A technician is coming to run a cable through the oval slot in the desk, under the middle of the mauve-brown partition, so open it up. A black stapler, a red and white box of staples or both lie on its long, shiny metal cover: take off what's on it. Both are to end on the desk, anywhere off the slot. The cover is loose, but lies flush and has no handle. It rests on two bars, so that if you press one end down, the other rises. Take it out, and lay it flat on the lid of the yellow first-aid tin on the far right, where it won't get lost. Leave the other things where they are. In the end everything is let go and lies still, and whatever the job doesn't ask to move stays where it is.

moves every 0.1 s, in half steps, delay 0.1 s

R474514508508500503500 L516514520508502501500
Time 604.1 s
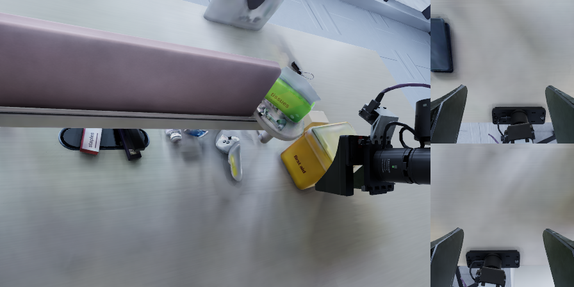C546 R616603328483588544595502531087 L448602270483587546595502532087

R450530517515498505500 L532530542518504504500
R429538523523498508500 L546538558526506504500
R441512525527502509500 L535516554529502508500
R444500536534506511500 L526504561537500510500
R440502541535506514500 L525506570539498511500
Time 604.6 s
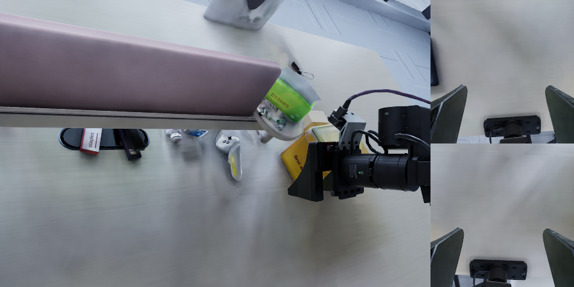C546 R607612329480587545593503536087 L456611276487585550596499526087

R428516539535504514500 L535518573539500509500
R440506535532504513500 L527506564535498508500
R440502541535506514500 L524502567539498509500
R437500544537508516500 L526500574542498508500
R427506543539506517500 L535510577544500508500
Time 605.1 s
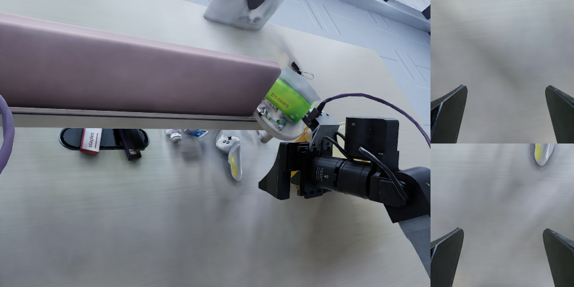C546 R595621333476580555593502537087 L464620285487577562597499523087

R441496537533506515500 L525498565538498506500
R442492542535506516500 L524496567540498507500
R439492545538506519500 L524492573544498506500
R429504544538506519500 L535504577546500507500
R444494536532506517500 L525492563540498505500
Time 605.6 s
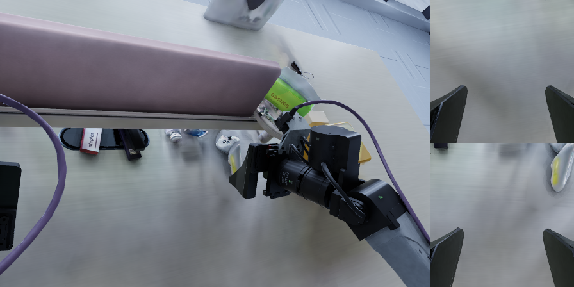C546 R583629336472571565592501539087 L472629295487567573598498519087

R442488540532506517494 L524488567540498505500
R437496544532506517494 L526488574542498506500
R427514543530504516500 L537508580542500506500
R444512536523504514500 L525506563533498502500
R443506538525506515493 L523504564533498502500
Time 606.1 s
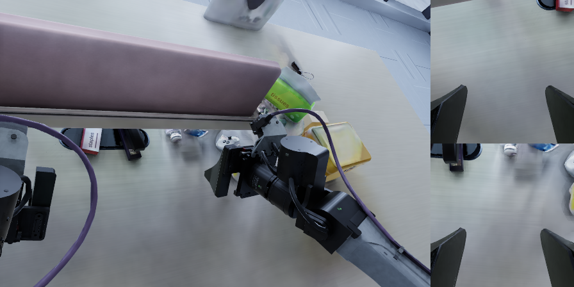C546 R572636340468560573591500540082 L479636305489555583599499514087

R438502541528506518493 L527498572539498502500
R426512539530504516500 L538510576541500503500
R425524536528504516494 L542522577541502503500
R426518539530504518494 L541514579543500504500
R427510541533504521500 L539500580547500503500
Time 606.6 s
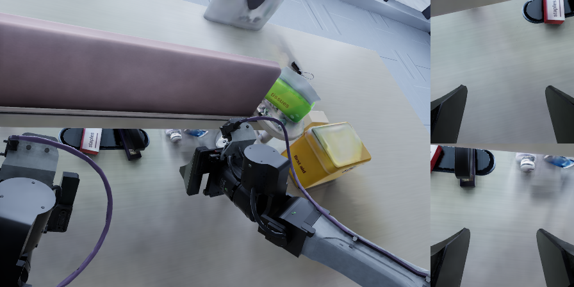C546 R561645344465552578591498541071 L487647315490544589599499511087

R427506541533504521493 L541496581549502504500
R428506539534504520494 L540494576549502504500
R431502536532504519500 L535492571546502502500
R448492529528502516500 L526482555539500502500
R456488525525502515494 L513464538534498501500
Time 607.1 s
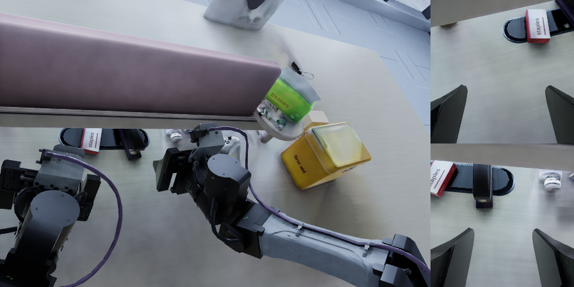C546 R548654348462539584591499542064 L495657327493529595600500507087

R460486525523502514494 L504452527527498501500
R461492521522502511500 L502454520523498501500
R465492518518502508500 L502466513516498501500
R469484517518502508500 L501474511512498502500
R471478518518502510500 L501478509510498501500
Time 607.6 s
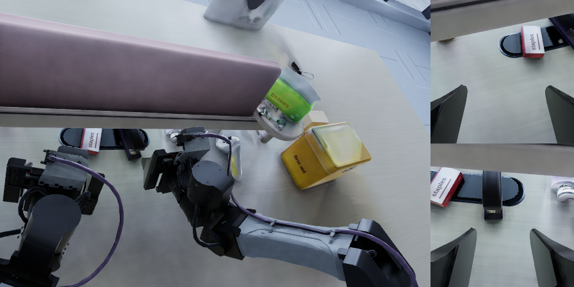C546 R543658351461532586591499542058 L496654330493520598600499507087

R470476520518502510500 L501482509508498503500
R469478517516500509500 L502488507
R467478516516500509500 L501494504
R469474517514500509500 L501496504
R473468516514502509500 L501496504
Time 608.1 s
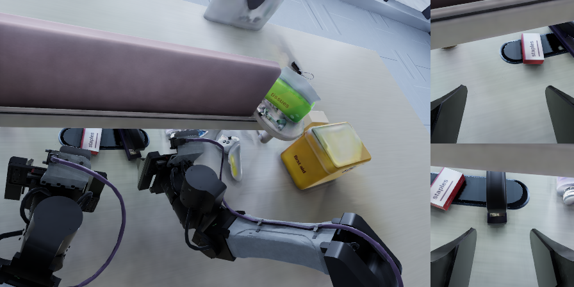C546 R541660351460528587591498542058 L496652330492517598600500508087

R478466516512502508500 L501496504
R479466514512502508500
R479470512510500508500
R481472513510500508500
R484476510509500505500
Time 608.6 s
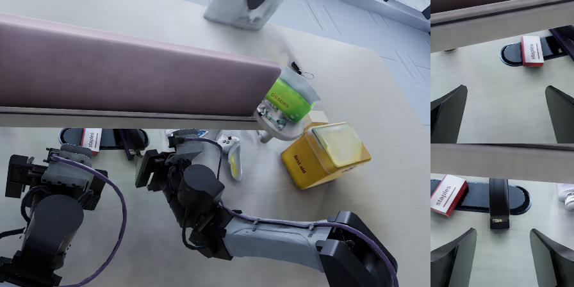C546 R539659353460525588591499541058 L496651331492516598600500508087

R492484506505500504500
R495492503
R500500500
hold
hold
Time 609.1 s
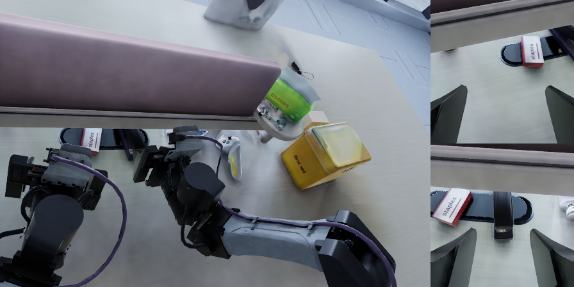C546 R538656354460521589591500541058 L496651331492516598600500508087

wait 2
R492524518
R483544539502498501500
R482544542
R483544545504494501500
R484528549505494504500
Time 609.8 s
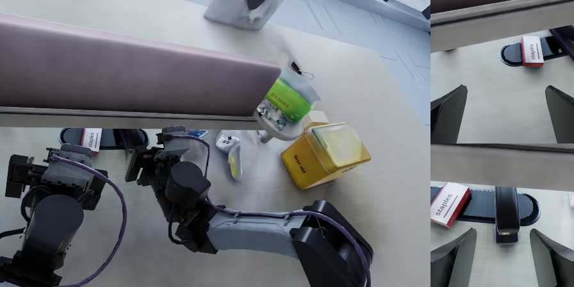C546 R535664357460523589591498541058 L496651331492516598600500508087

R479520552508492507500
R482522542504492506500
R485520533503492503500
R489514528503494503500
R490510524503494503500
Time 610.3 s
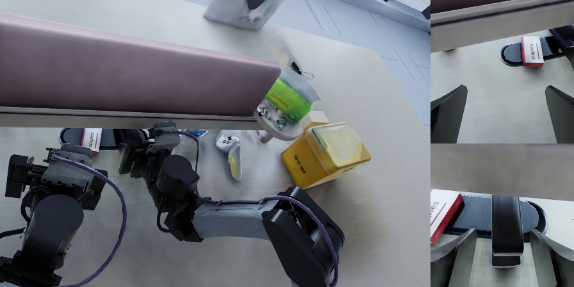C546 R532671365459520589591498542058 L496651331492516598600500508087

R494506517501494503500
R497506516
R497506516
R496510518
R498516518
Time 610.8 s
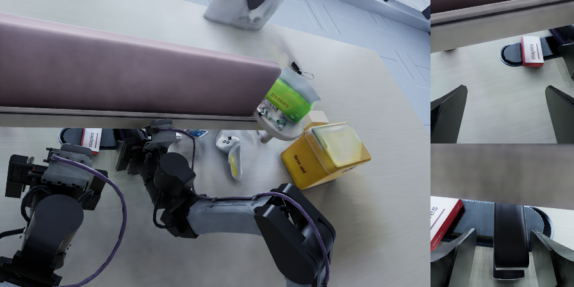C546 R530672367458519589590499543058 L496651331492516598600500508087

R499516516
R502510513
R501502509
R501498509
R504498508
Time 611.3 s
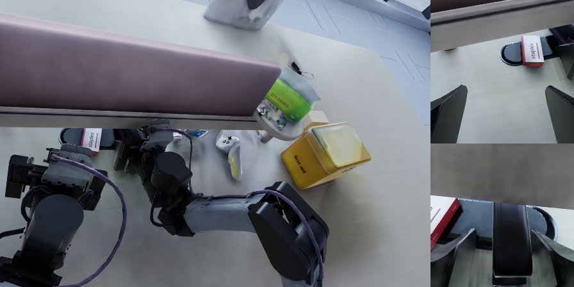C546 R529675368457519588590498544058 L496652331492516598600500508087

R502500507
R502500507
R501500504
hold
hold
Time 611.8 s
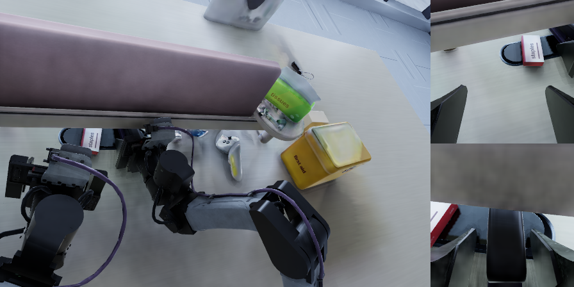C546 R530674369456519588589499545058 L496652331492516598600500508087

hold
hold
hold
hold
R502500501500502500460
R500500500500502500460
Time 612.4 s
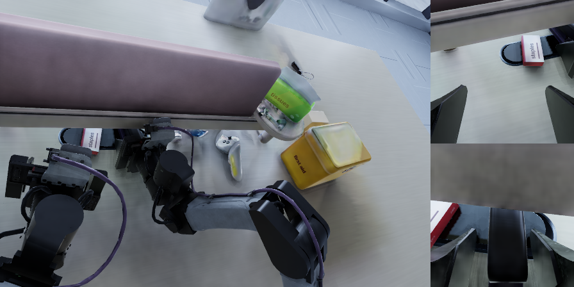C546 R530675369456519588589499545050 L496652331492516598600500508087

R502500501500502500477
R501500498500500500489
R501500498500500500489
R501500498500500500489
R501478496
R501456496
R515456469
R526456441
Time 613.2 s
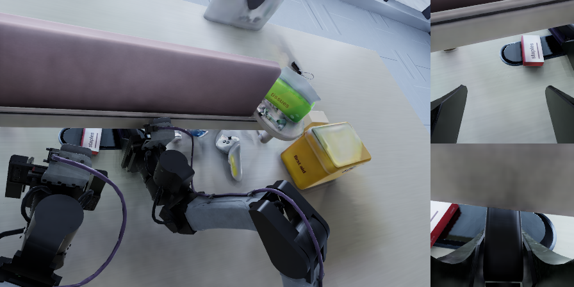C546 R530675369456519588589499545031 L496652331492516598600500508087

R535456425
R532454418
R525452413506502508490
R526450410506502508490
R520448435507504511490
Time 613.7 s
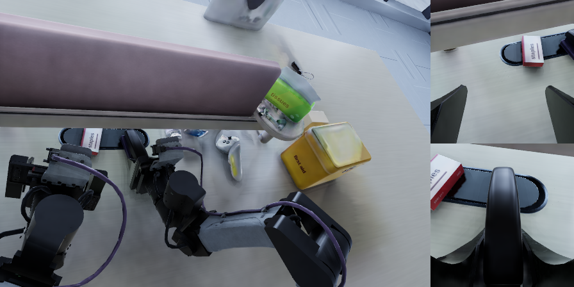C546 R537674355456524586588496547031 L496652331492516598600500508087

R520446439506506513490
R523444436508506515490
R528438423509506518490
R518436439509506518490
R518434441508508520490
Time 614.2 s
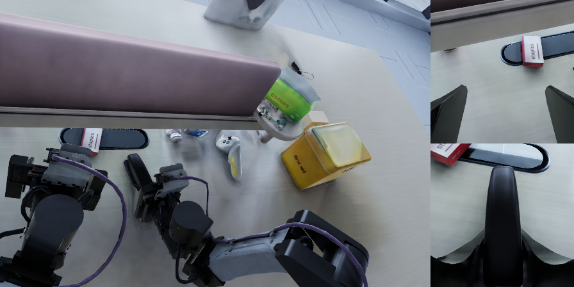C546 R541675340455526585587493548031 L496652331492516598600500508087

R523432438510508520490
R530436423508508520490
R521440442508508520490
R523444442508510521490
R528450440506512521490
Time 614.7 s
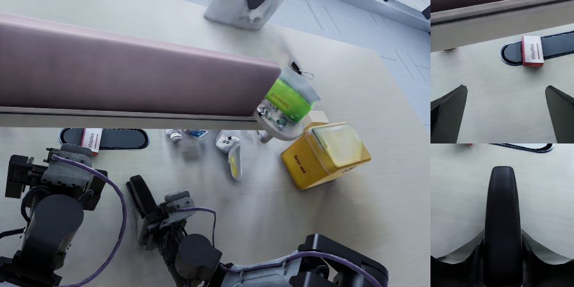C546 R544672326454525585587493549031 L496652331492516598600500508087

R537456426504510518490
R531476432504510518490
R530498447506510521490
R526512473504512518490
R523524489503512516490
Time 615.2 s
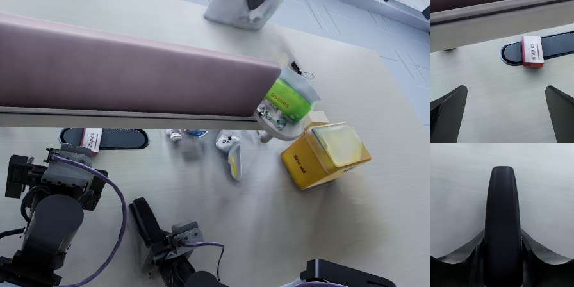C546 R548672312453522585587494549031 L496652331492516598600500508087

R517506499501512515490
R513494500502508513490
R514496496500506506519
R514496496499504504519
R514496496499504504515
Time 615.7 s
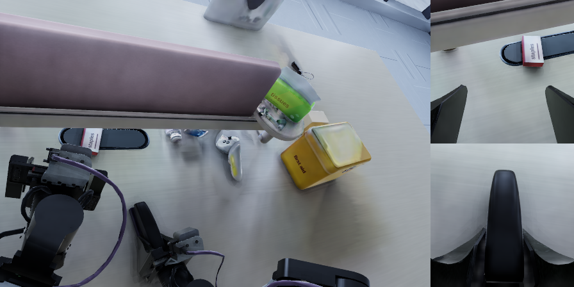C546 R548675312455518587589498546040 L496652331492516598600500508087

R515500494
R515500494
R510500495
R506466496
R501434496
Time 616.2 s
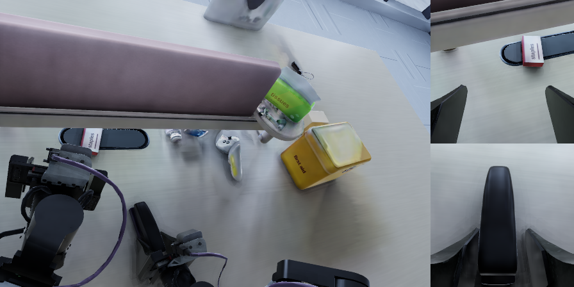C546 R550675312456518588589499545048 L496652331492516598600500508087

R502414494
R507418498
R515440499494500485500
R515458501494500481500
R513476532488500492500
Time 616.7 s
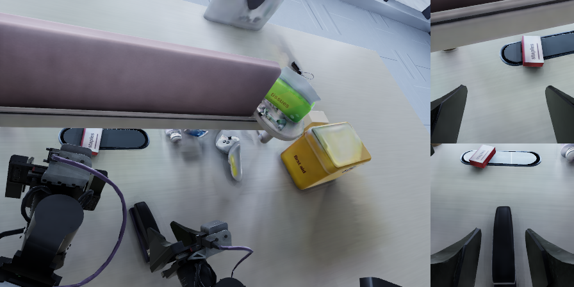C546 R550654311455512588589506545048 L496652331492516598600500508087

R511492561485498501500
R514500585482496511500
R500498557486492510500
R486490550484486522505
R479484556482484530505
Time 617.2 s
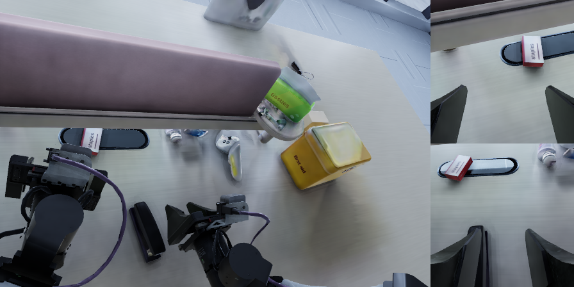C546 R557653323460517590591513538049 L496652331492516598600500508087

R483484558484488528500
R483488551484488528512 L512516521
R477498539483484526512 L524534542
R478500541482484528507 L535546560503498499500
R482494536488488523500 L530528544
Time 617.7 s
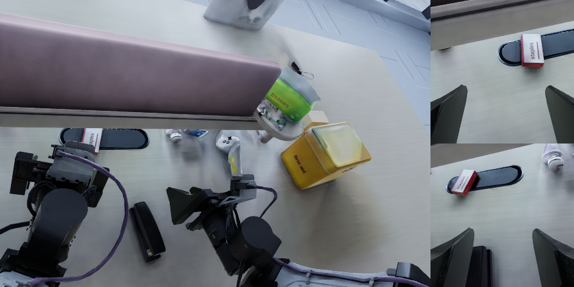C546 R558652333456518588587532537064 L498657335492519598600501508087

R480492535489488526511 L526510542509496497489
R477490537491488528511 L521494545514494496489
R481486544490490530507 L522494549514494496493
R482482536493490527500 L518500535511496497500
R479478531496490526512 L515500526509496497487
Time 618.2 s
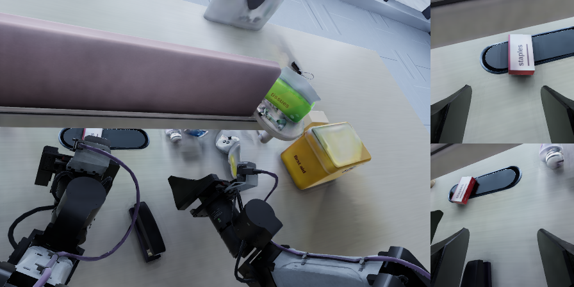C546 R560655340454521586582546533075 L504664344493519598600501507077

R478478528497490522512 L511496525509494497487
R482480530497492520507 L511492525509494497492
R484480528498492518500 L512492521509494497500
R485482527499492516500 L509494518508496496500
R485484525499492516500 L508496515508496496500
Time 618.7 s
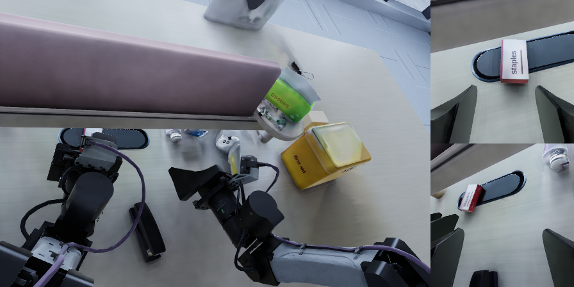C546 R559654344451520585577556531086 L506666348493518598600501507065

R485484525499492516500 L508496515508496496500
R487484525499492515500 L508498515507496498500
R487482521501494511500 L507494511507496498500
R486480516503494509500 L504492506505496497500
R485482512504492508500 L501490503505496497500
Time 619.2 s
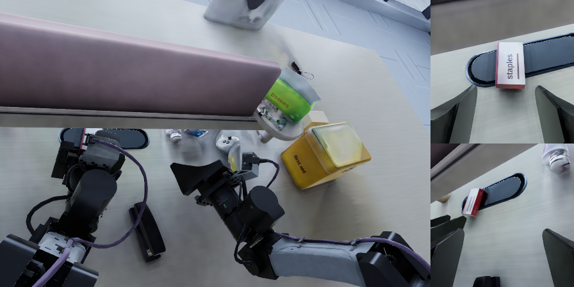C546 R559654346450519584573561529086 L507667350493517598600501507065

R485484512504492506500 L501490503505496497500
R487484513505494504500 L501490503505496497500
R487486513503494503500 L501490503505496497500
R490488511503496503500 L501490503505496497500
R494492506 L501492503505498497500
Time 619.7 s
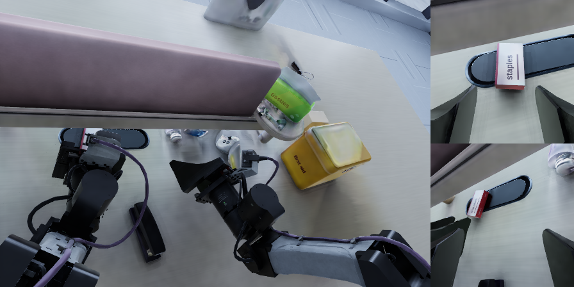C546 R558653347448518584571563531086 L508666350492517598600501508065

L499494502
hold
hold
hold
hold
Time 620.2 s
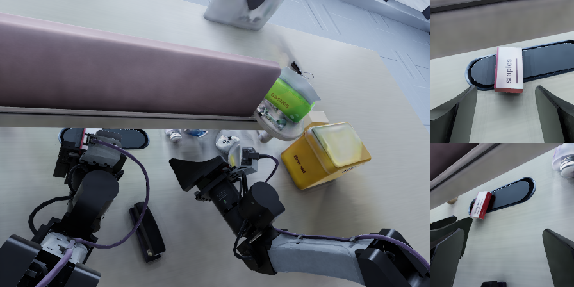C546 R557652348447517583570563533086 L508665351491515599600499509065

hold
L501514523500504500500
L501524540500506500500
L504528552499510502500
L501520534497510501500
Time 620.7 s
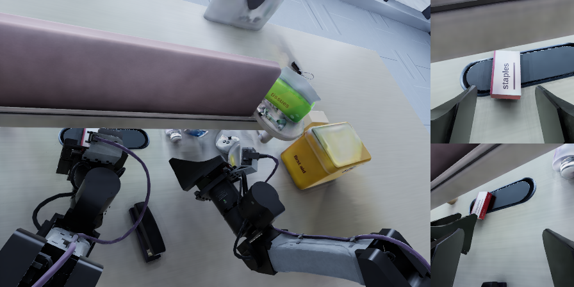C546 R557652348447517583570563533086 L509667355491514599600499509065

L497518527497510501500
L499520523495508503500
L503526524495508503500
L502528520493510502500
L498524512492508504500
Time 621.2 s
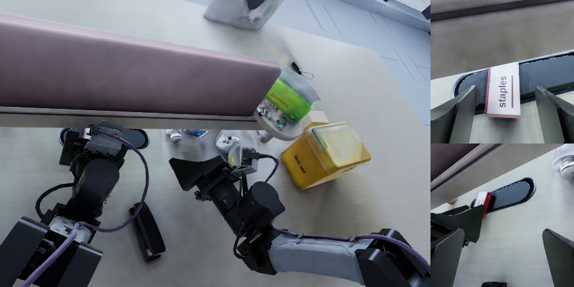C546 R557652348447517583570563533086 L509669361493512599600498508065

L497524509492508504500
L497526509492506504500
L499530510492508504500
L497532509492508504500
L497528508492506504500
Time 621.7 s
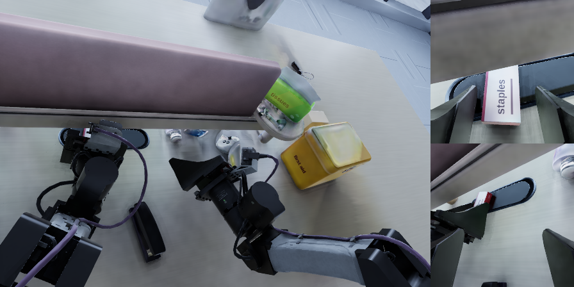C546 R557652348447517583570563533086 L509672363493512599600497507065

L496520505492506504500
L497514503492506504500
L497512501492506504500
L497514501492506504500
L497514501492506504500
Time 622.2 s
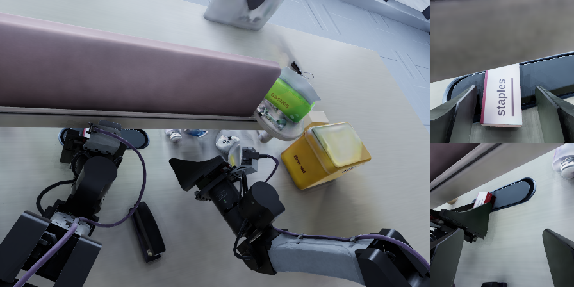C546 R557652348447517583570563533086 L509673364494512599600497507065

L498514499492506504500
L498512499494504504500
L501508498
L501506498
L501506498
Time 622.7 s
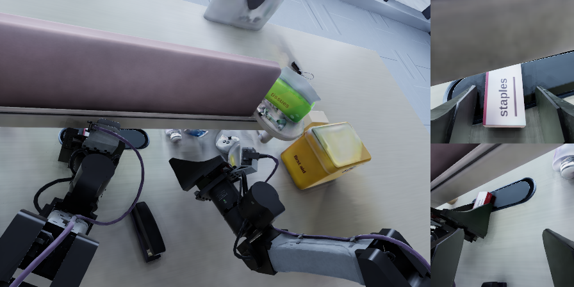C546 R557652348447517583570563533086 L509674364496514599600499504064

L501504498
L501504498
L501504498
L501504498
L501504498
L501504498
L501504498
L501504498
L501504498498500499461
L501504498498500499461
L501504498498500499476
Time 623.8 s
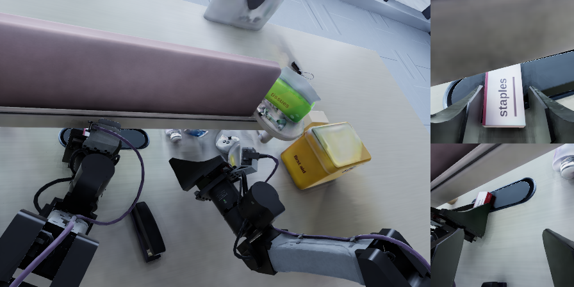C546 R557652348447517583570563533086 L509674364496514599600499504044

L501504498498500499488
L501504498498500499488
L499504497498500499488
L499474496
L500444494
L500446494
L503448465
L508446439507500498490
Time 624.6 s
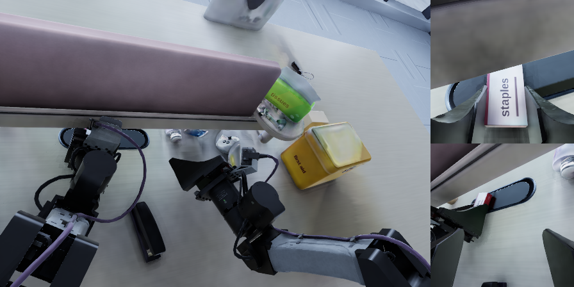C546 R557652348447517583570563533086 L509674363496519598600501504039

L509446427509500497490
L524444428514498496490
L539442428516498495490
L544438426518496496490
L532434449519494494490
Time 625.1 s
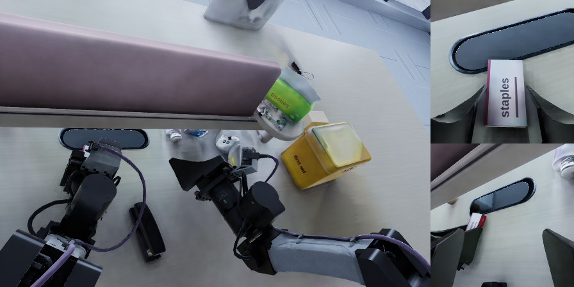C546 R557652348447517583570563533086 L511675347498524597600503501039

L527434452521492492490
L526436447522490490490
L527438444522490490490
L525458451522492490490
L516476463523490489490
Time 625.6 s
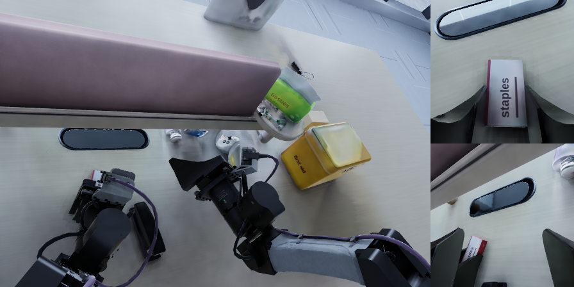C546 R557652348447517583570563533086 L519675334499524597600504500039

L503488480520490490490
L499502491518490491490
L495500496515492492490
L493500496511492493490
L494500494506492496518
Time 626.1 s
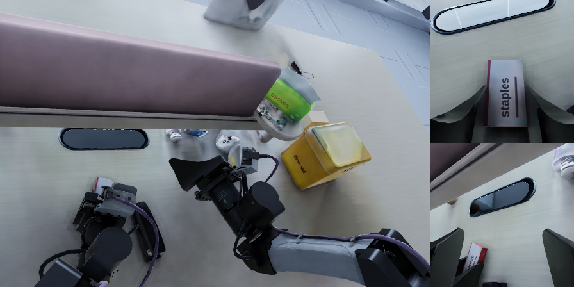C546 R557652348447517583570563533086 L521675332499517599600501501039

L494502492503494497518
L494500494505494497514
L494500492503494497500
L494500492503494497500
L496498494
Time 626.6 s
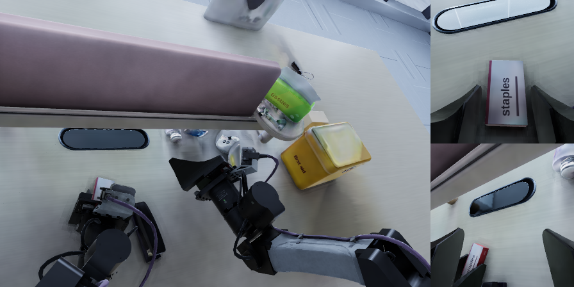C546 R557652348447517583570563533086 L521675331498515599600500503055

L496470494
L496440492
L497414491
L486390504501494490500
L476374522505488478500
